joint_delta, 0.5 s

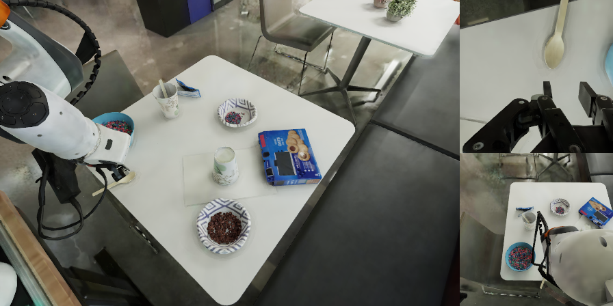R joints 33 10 -20 -156 94 166 -67, 370 47 112, 19 24 -95, 20 94 27, 36. Camera 313 -405 650, 43 37 -82, 64 -77 -1

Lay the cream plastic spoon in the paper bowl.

R548575556514507541668501
